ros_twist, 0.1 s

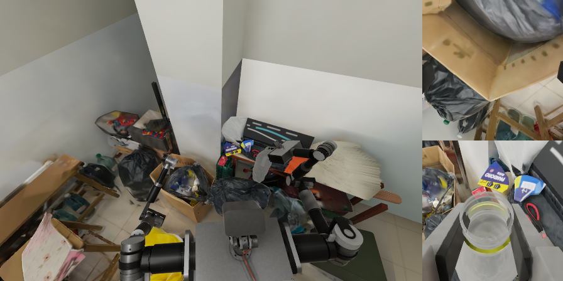R 475 -242 679, 62 42 -66, 56 -83 0, 24. L 603 413 315, 27 19 -94, -96 -2 -28, 81. Camera -88 80 1476, 63 -1 -77, -6 -100 -3

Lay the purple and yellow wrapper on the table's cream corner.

right_twist: {linear: {x: 0.000, y: 0.000, z: 0.000}, angular: {x: 0.00, y: 0.00, z: 0.00}}
right_gripper: {position: 0.018}
left_twist: {linear: {x: -0.005, y: 0.015, z: -0.001}, angular: {x: 0.02, y: 0.00, z: 0.05}}
left_gripper: {position: 0.082}
